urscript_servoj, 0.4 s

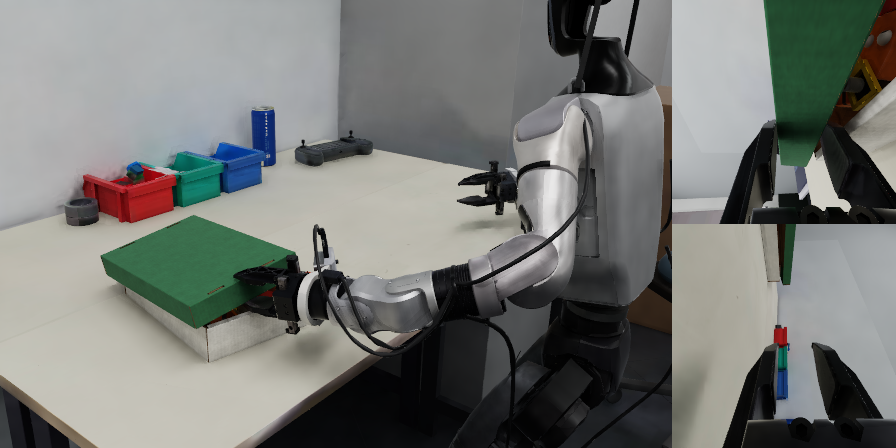R joints -24 -70 52 16 -52 -38 -55, 261 -141 82, 51 86 -2, 2 1 100, 28. L joints 15 46 20 15 34 -19 10, 276 405 85, 98 17 -13, -10 -15 -98, 32. Camera -319 966 478, 58 -73 -35, -78 -62 0
servoj([-0.4144, -1.2224, 0.9007, 0.2805, -0.9062, -0.6641, -0.9528]) # right
rq_move(167) # right
servoj([0.2639, 0.8101, 0.3435, 0.2703, 0.5987, -0.3269, 0.1731]) # left
rq_move(155) # left

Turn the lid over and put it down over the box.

rq_move(162) # right
servoj([0.3899, 0.7636, 0.3735, 0.1416, 0.6000, -0.3064, 0.1981]) # left
rq_move(255) # left
